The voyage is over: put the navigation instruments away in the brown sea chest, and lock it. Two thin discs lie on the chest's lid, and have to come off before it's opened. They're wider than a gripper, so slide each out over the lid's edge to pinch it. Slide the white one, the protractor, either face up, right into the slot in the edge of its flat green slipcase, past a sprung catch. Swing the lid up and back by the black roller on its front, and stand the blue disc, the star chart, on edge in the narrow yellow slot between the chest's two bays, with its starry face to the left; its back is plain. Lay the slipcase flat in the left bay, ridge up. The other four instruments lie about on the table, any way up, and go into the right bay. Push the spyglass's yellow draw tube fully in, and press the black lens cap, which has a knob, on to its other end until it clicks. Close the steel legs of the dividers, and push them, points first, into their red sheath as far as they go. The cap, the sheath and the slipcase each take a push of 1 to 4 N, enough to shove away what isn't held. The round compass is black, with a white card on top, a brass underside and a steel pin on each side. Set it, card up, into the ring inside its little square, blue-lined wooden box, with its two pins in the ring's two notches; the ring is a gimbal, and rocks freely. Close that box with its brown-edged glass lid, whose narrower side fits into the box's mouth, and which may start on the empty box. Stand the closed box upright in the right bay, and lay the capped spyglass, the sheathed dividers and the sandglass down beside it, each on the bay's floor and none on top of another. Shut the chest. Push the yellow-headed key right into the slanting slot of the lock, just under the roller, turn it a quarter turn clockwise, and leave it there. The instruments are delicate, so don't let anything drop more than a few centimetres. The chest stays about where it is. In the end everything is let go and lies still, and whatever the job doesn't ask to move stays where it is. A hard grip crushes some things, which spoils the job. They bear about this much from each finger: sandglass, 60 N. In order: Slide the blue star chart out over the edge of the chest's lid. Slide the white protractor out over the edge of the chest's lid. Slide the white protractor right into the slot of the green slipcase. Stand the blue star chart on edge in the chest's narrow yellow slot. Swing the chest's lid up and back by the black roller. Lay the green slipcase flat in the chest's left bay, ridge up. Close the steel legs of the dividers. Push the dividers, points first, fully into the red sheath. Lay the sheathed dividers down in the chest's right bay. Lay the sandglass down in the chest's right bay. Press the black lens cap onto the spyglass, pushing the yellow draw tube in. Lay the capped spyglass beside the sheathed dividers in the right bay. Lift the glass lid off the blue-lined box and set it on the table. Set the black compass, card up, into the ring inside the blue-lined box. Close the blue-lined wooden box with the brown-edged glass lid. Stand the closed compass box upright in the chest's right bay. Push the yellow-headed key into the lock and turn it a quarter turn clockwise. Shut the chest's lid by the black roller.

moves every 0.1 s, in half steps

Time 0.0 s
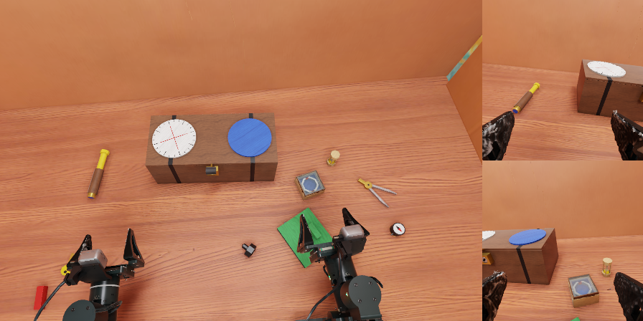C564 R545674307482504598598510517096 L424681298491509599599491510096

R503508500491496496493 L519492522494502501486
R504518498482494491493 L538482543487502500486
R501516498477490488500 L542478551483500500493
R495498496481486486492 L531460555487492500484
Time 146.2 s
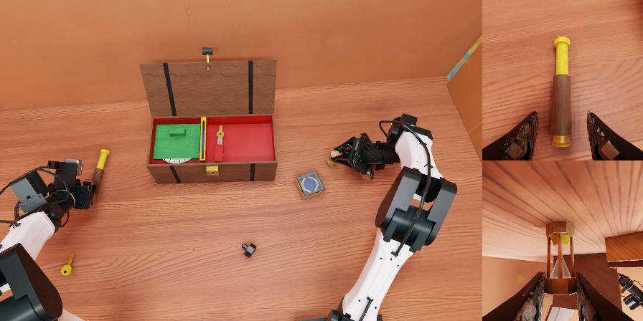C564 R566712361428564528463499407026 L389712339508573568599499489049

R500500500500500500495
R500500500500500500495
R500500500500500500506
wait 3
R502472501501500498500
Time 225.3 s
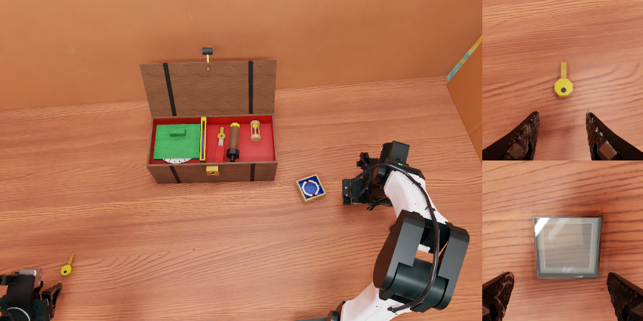C564 R583715331498598518600503494081 L380712270507577563599499490047

R564380471513506492487
R563412459510504493490
R555434456506500495495
R551448451506498495490
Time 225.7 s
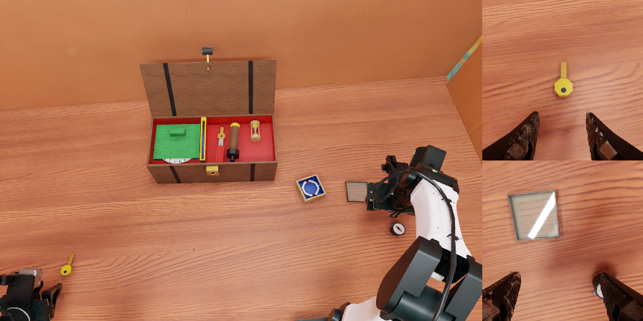C564 R593704322501598518599502487068 L380712270507577563599499490047

R551456448506498495490
R548464446504496495495
R529474457502494497500
R522488464502494497500
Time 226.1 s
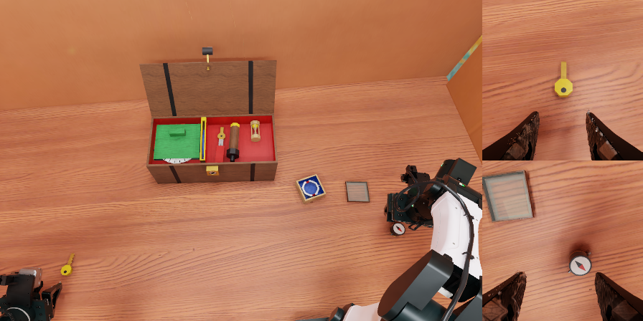C564 R600701315502598517599501484061 L380712270507577563599499490047

R515494469502494497500
R517494470502496497500
R518492476504496495500
R518490483505496496500
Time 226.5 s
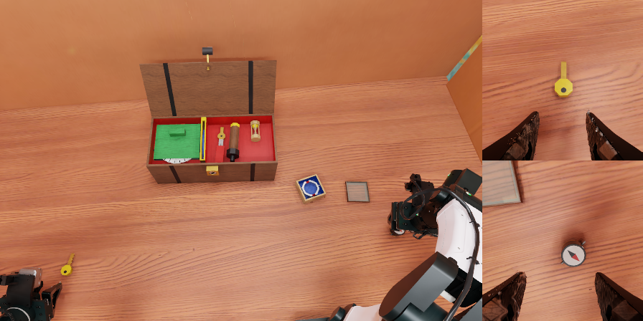C564 R603704309501599515599501484061 L380712270507577563599499490047

R514488485505496496500
R514488488505496496500
R511488488505496496500
R511488488505496496500
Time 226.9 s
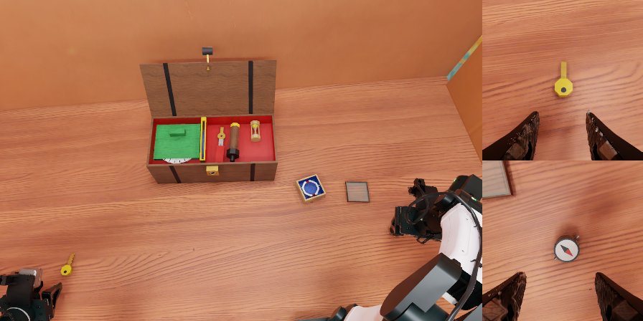C564 R605705307501599515599501483061 L380712270507577563599499490047

R510488490505496496500
R506486495505496496500
R504484498506494495500
R503484500506496495500
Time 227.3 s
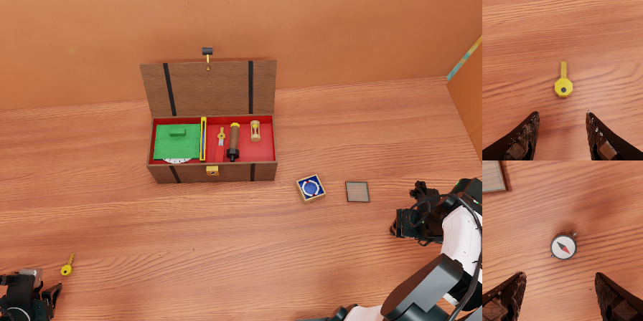C564 R605706305501599515599501484061 L380712270507577563599499490047

R503482500505496496500
R504480501505496496500
R503480502506496495500
R503482502505496496500
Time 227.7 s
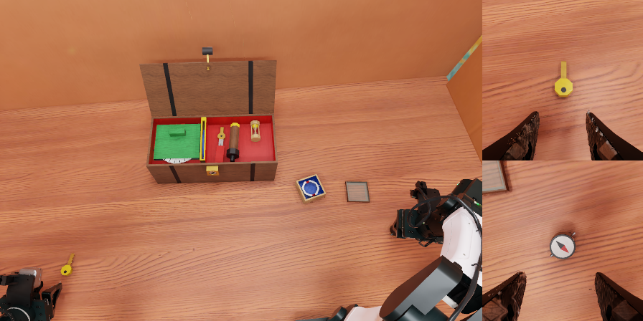C564 R606705305502599516599501485061 L380712270507577563599499490047

R502488501
hold
hold
hold
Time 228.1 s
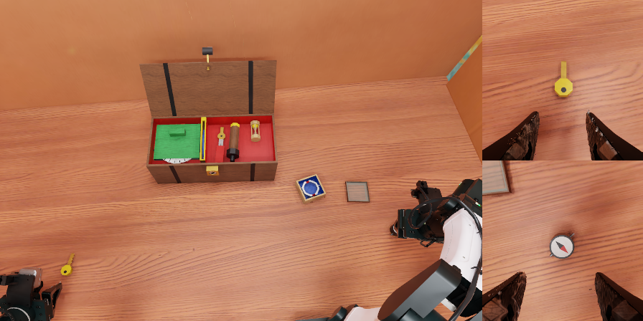C564 R606703305503598517599500486061 L380712270507577563599499490047

hold
R501524508
R502544511
R497560510
R486558499492502507500
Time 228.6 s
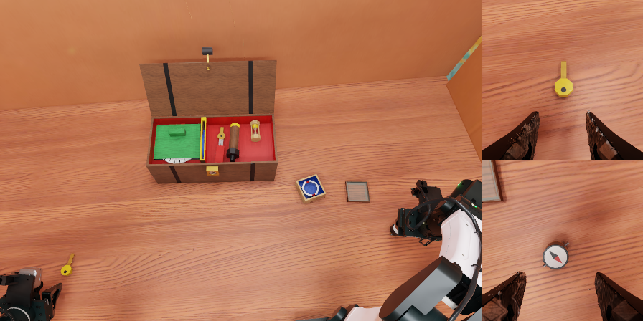C564 R608706307505598520599497486061 L380712270507577563599499490047

R487556498492502507500
R489552502494502505500
R487552500494502505500
R484552498492502507500
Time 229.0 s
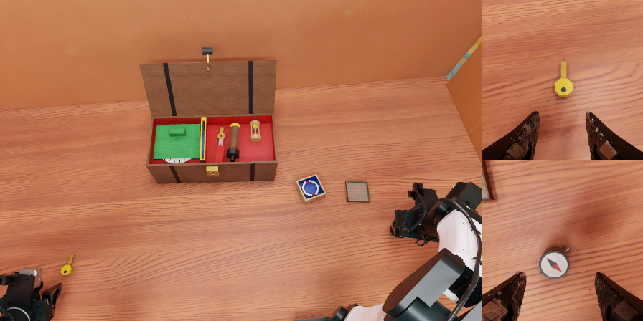C564 R608711308505598520599497486061 L380712270507577563599499490047

R486546499492502507500
R486544499494502505500
R486544499494502505500
R484542498492502507500
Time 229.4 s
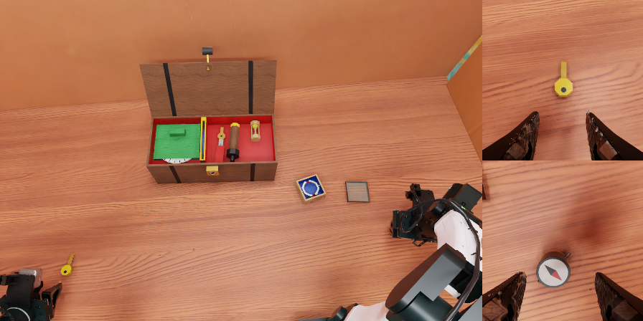C564 R608714309505598520599497486061 L380712270507577563599499490047

R484540498492502507500
R484534498494502505500
R484528498494502505500
R485526496494502505500
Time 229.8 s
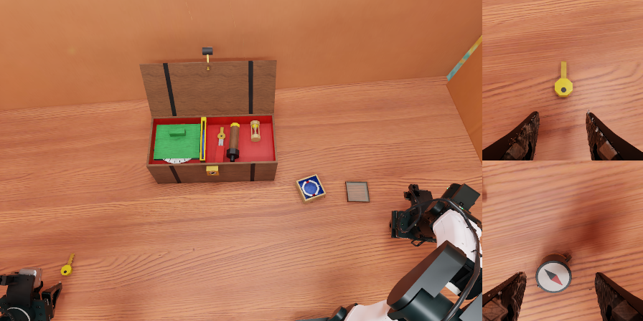C564 R608716309505598520599498486061 L380712270507577563599499490047

R485526496494502505500
R485526496494504505500
R485526496494502505500
R488522493494502505500
R495512496
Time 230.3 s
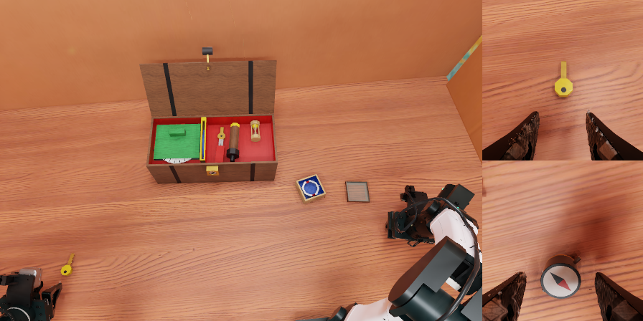C564 R606718308503598518599500486061 L380712270507577563599499490047

R498504499
hold
hold
hold
hold
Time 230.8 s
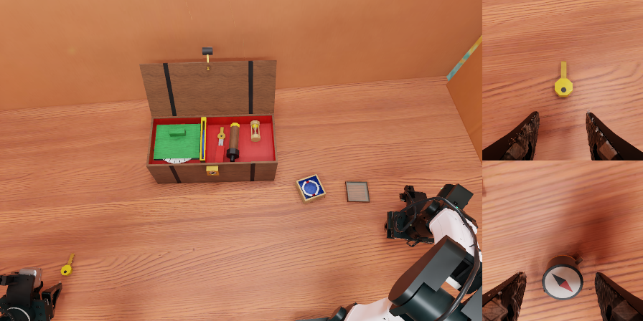C564 R606719309502598517599500485061 L380712270507577563599499490047

R501500498500500497460
R503500500500500497460
R501500498500500500461
R501498498500500500467
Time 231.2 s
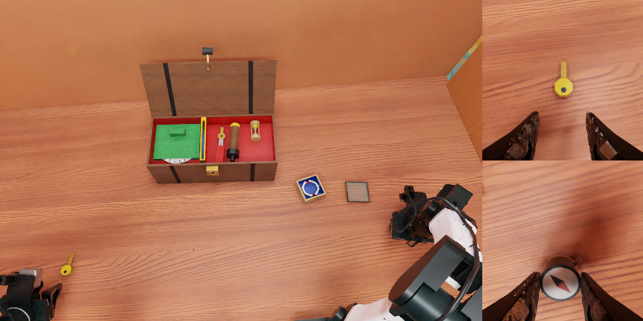C564 R606719309503598518599500485034 L380712270507577563599499490047

R500498500500500500467
R501498498500500500467
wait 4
R502470501501500498490
R505442504504500495490
R501420516508494493490
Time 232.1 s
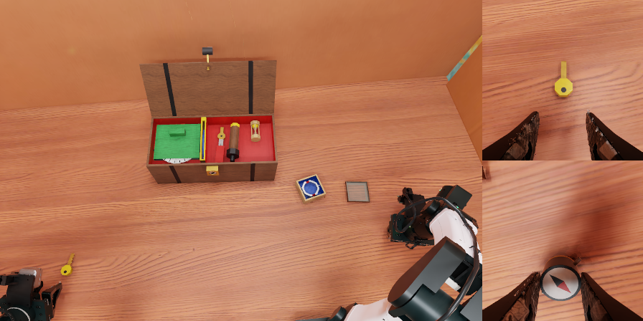C564 R604719306499599514599503485035 L380712270507577563599499490047

R504400535515488486490
R483404552518474486490
R461418559516462489490
R467444548512466491490
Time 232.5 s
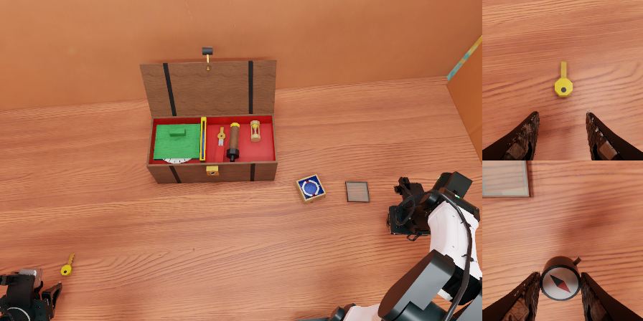C564 R599707310500599516600500497035 L380712270507577563599499490047

R461450549512462494490
R452450551512458494490
R436448562514450495490
R432448564516448495490
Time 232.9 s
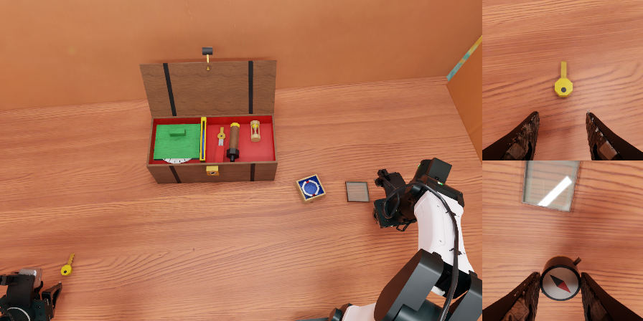C564 R589705316498599515598500518035 L380712270507577563599499490047

R431452563515446496490
R429456562514446498490
R428460564516446499490
R426468562513446500490
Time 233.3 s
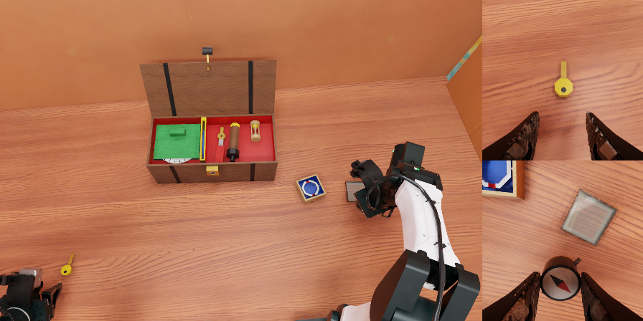C564 R577701323495599516590497544035 L380712270507577563599499490047

R423478560509446502490
R421486559508446503490
R421494556508446503490
R421496556508446503490
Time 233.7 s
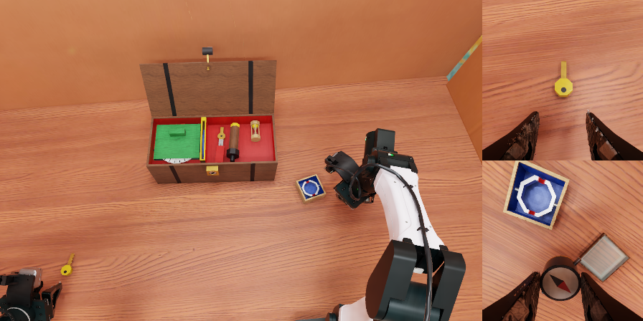C564 R566701329492599515577497564035 L380712270507577563599499490047

R418500556506446505490
R422504554506448505490
R443500543506462505490
R454504535506468505490
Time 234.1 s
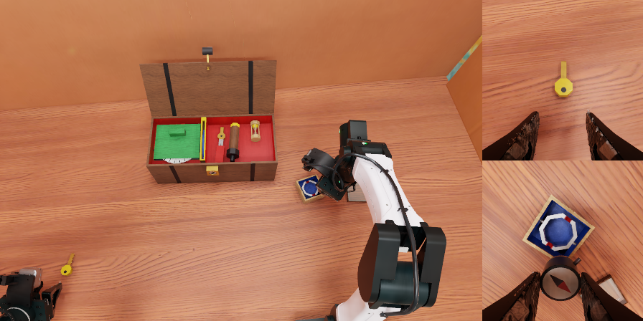C564 R554704335488599511558498582035 L380712270507577563599499490047

R461504536506472505490
R459508535506472505490
R467502531506480505490
R475502527508486506490
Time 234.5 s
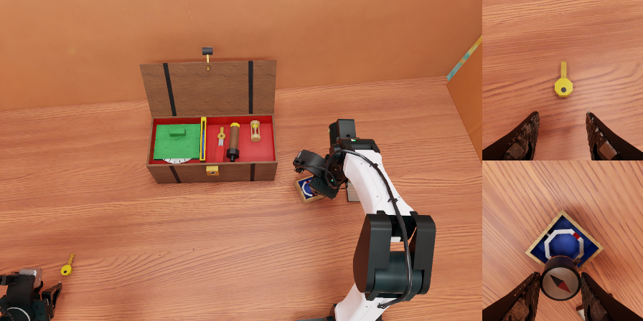C564 R550707336487599508549499587035 L380712270507577563599499490047

R483502527508490506490
R482506524508490506490
R483504520505492506490
R484506515505492506490
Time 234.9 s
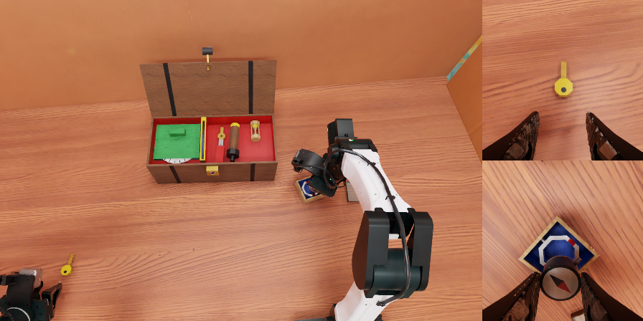C564 R549709338487599510547497588035 L380712270507577563599499490047

R485510514504494505490
R486514509504494505490
R486518505501494506490
R486516502501494506490
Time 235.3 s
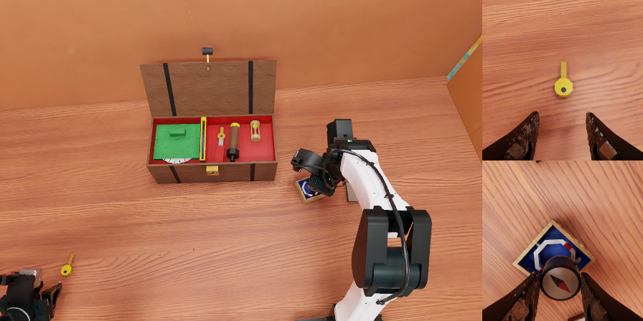C564 R549710340487598512547496588035 L380712270507577563599499490047

R486510502501494506490
R487506500501494506490
R486504502501494506490
R486504502501494506490
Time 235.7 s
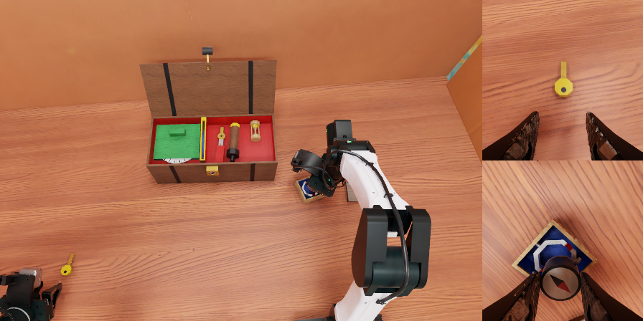C564 R549711339487598512547496588035 L380712270507577563599499490047

R488504503501494506490
R489504502499496504490
R492504501
R496500502
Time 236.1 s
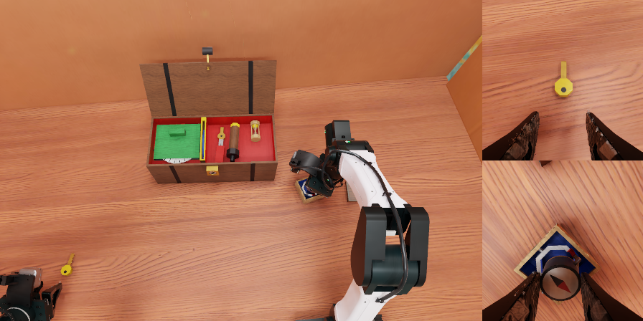C564 R548711339485598511545497589035 L380712270507577563599499490048

hold
hold
hold
R500498503
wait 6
R500498503
hold
hold
hold
R500498503
hold
hold
hold
hold
R501508498497500500490
R501516496496500499490
R502520494493500500490
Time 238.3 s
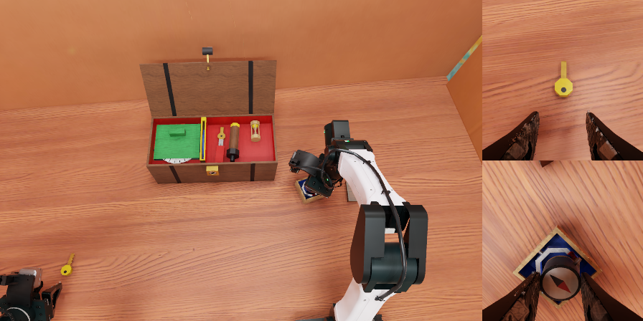C564 R547712340484598510545498589035 L380712270507577563599499490048

R503520492493500500490
R502518494494500501490
R502516494494500501490
R503516492
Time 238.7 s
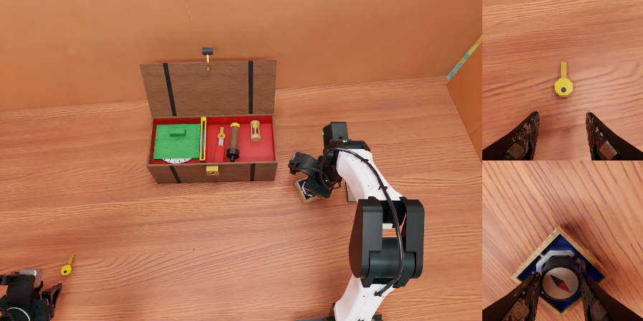C564 R547715339484599507545501589035 L380712270507577563599499490048

R502512494
R502508494
R502506494
R503508492
R503506492
R503508492
R502508491
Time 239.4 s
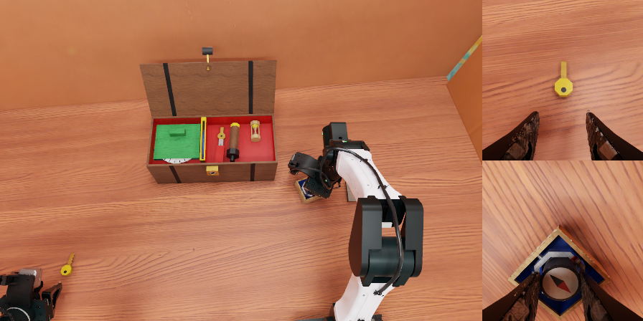C564 R547716339484598507545501589035 L380712270507577563599499490048

R502506491
R502508491
R500506493
R499504494
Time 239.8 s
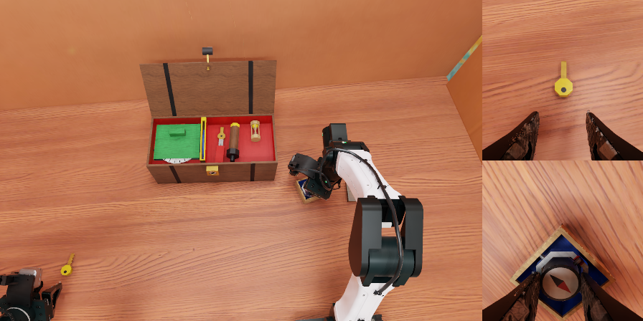C564 R547717338484599506545502589035 L380712270507577563599499490048

hold
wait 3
R498500499497500500514
R498500499497500500509
R499500502500500500507
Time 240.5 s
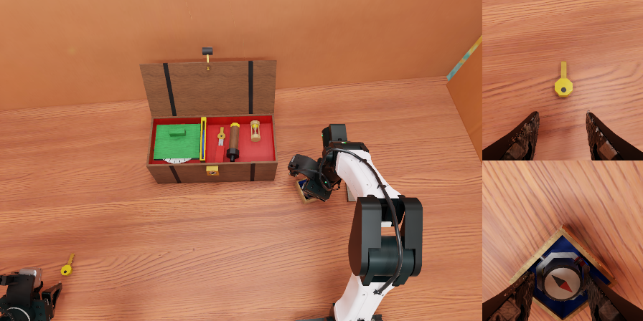C564 R547717338484599506545502589044 L380712270507577563599499490048

R499496504
R500496503
R502496501
R502496504
R502496504
R502496504
R502496504
R500496503
R500496503
R500496503
R502496504
R502496504
R500496503
R500498503
R500496503
R500496503
R500498503
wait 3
R501472506508500499500
R499446512516500499500
R499436514518500499500
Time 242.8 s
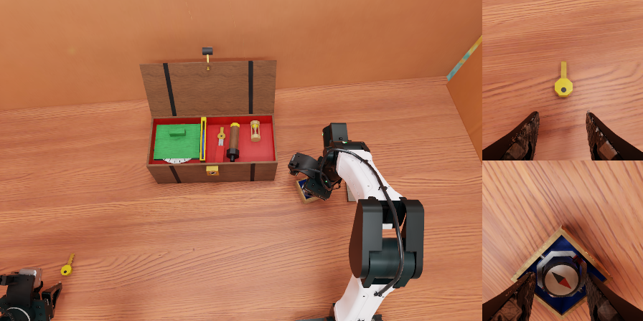C564 R547716339484598507545501589043 L380712270507577563600499490048

R501434516520500500500
R508450509516506499500
R516464502510512500500
R530476493506526502510
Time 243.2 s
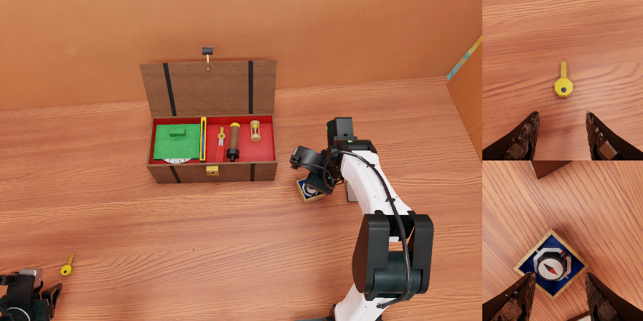C564 R548706341484597517546492588045 L380712270507577563600499490048

R545488486502542504510
R556496479499552504513
R555504473496554505508
R553506472496556505511
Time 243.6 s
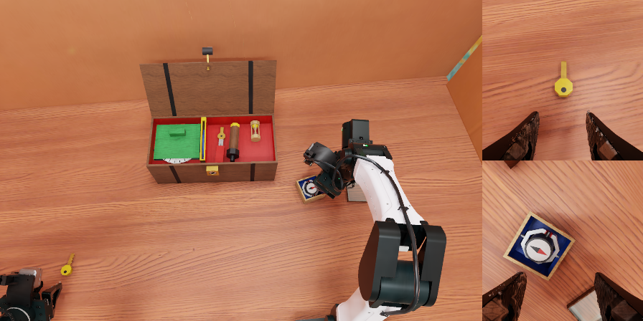C564 R556705340487597522565492576062 L380712270507577563600499490048

R555506473496558505508
R555504473496558505512
R555506473496558505508
R555506473498558506511
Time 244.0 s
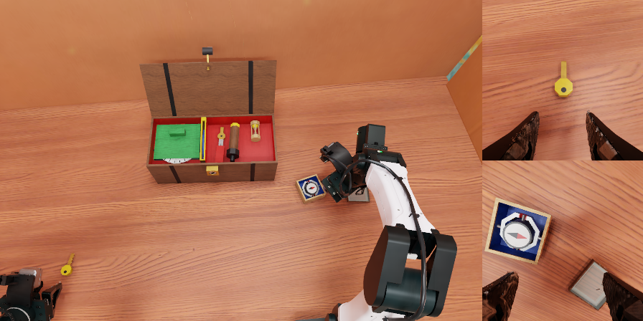C564 R565705339491597524583494556077 L380712270507577563600499490048

R555506473498558506508
R555504473498558506509
R552504474498558506506
R549506474496556505500
